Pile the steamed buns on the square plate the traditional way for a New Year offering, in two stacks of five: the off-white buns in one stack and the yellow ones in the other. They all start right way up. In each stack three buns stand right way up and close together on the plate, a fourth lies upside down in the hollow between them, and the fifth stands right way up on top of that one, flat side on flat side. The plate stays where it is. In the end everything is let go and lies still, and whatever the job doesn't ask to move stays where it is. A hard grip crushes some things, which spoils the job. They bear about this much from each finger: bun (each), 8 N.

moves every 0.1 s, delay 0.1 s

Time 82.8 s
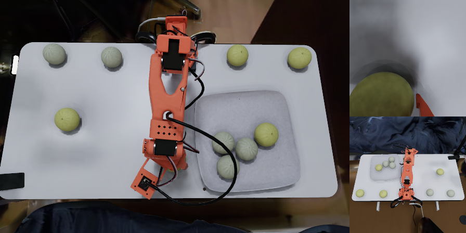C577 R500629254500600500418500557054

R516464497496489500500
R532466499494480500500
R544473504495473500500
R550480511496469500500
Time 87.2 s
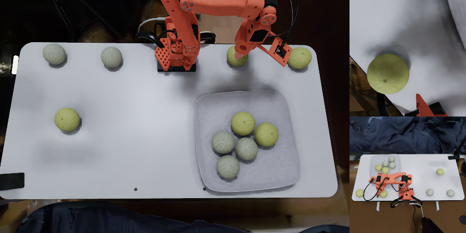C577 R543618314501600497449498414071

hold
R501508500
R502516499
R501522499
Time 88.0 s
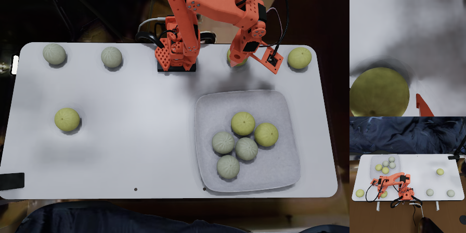C577 R544628314502600497448498415069

R502504502500498501493
R502502502500498500493
R501502502500498500493
R502501501500499500493
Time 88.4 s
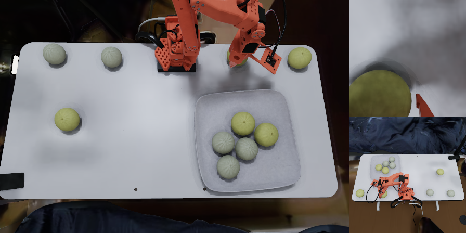C577 R543629314501600497450498414060

R501501500500500500493
R501501500500500500495
hold
hold
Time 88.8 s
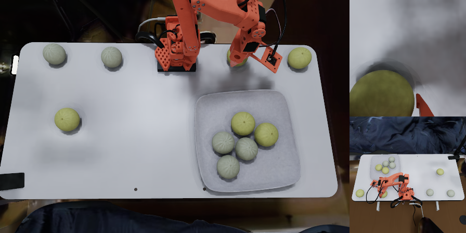C577 R544629315502600497451498413054

hold
R500495499500501501495
R500489498500502501506
R507479493500511499500
R514472489500519498500
R523472478499532497500
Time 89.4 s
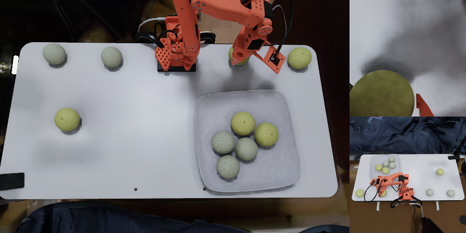C577 R545624313499600497443497418054

R526476469499543499500
R521482463500547500500
R516487461499547499500
R508494460499547498500
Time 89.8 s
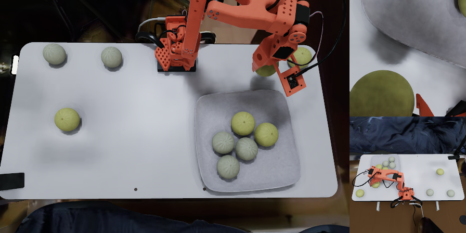C577 R555616301499600497406498465054

R502498460499546498500
R497507464500541499500
R496514468500534499500
R496519480500520500500
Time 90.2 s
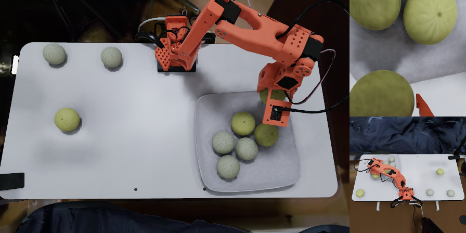C577 R555618287498600498404498527054

R497519490500508500500
R496516496500503500500
R497512496
R498507496
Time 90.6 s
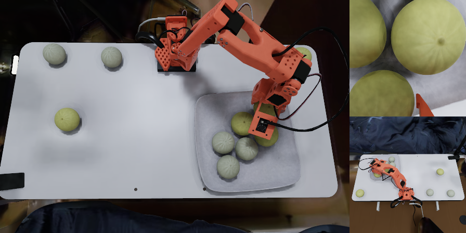C577 R555625283497600498408498538054

R498504497500502500500
R499500498500502500514
R499499498500501499508
R499498498500501499505
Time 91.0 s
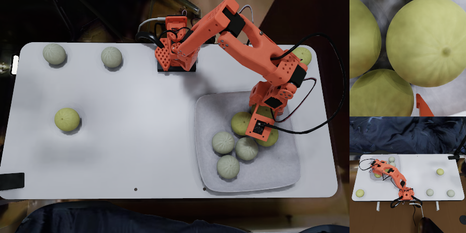C577 R555627282497600498408498539060

R500497498
R499498498
R499498498
R500498499
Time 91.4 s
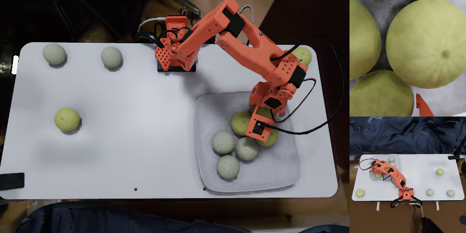C577 R554628282497600498408498539063

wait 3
R499499500
R498498501
R498488501
R498479500500501500500
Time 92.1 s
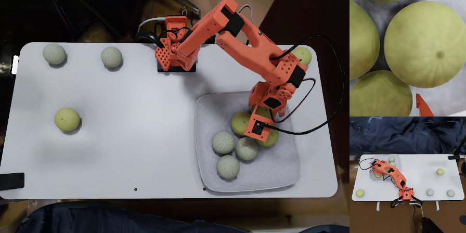C577 R554627282497600498408498540063

R489474482498518497505
R478472465497534495505
R467480456496543494500
R462490454494547493500
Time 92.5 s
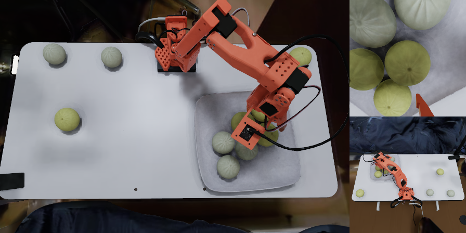C577 R547617273500600497426502567067

R454495459495549494500
R448497464495549494500
R443499470495549495500
R440501476495549495500
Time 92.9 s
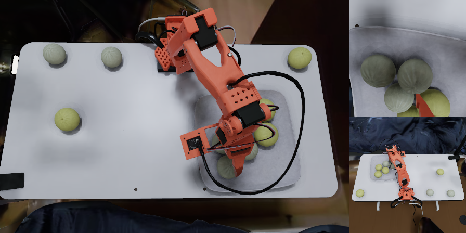C577 R527615256503599488489512599067

R437502483494548495500
R435502489494548495500
R432502497493549495500
R432502504493548496500
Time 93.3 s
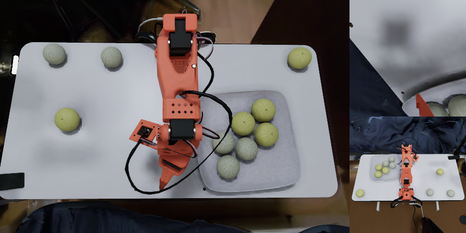C577 R501616250499598479557518580067

R433502512493549496500
R432502518492549496500
R435502527492548497500
R437502533491548498500
